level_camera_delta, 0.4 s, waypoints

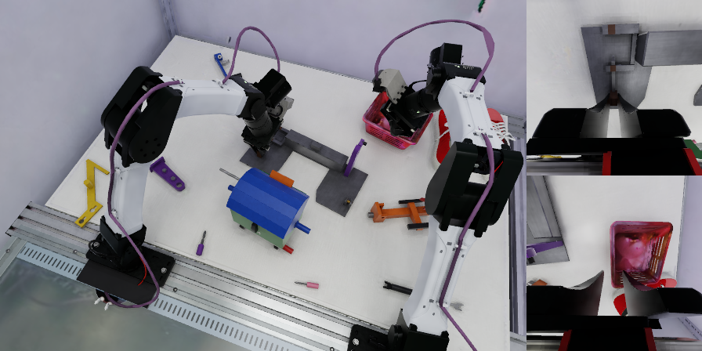R 348 700 589, -31 86 41, 57 -18 80, 38. L 1 777 566, 21 93 29, 84 -2 -55, 14. Camera 800, 1 85 53, 100 -1 0

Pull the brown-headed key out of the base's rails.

R500500500500500500501 L490498479497498503496
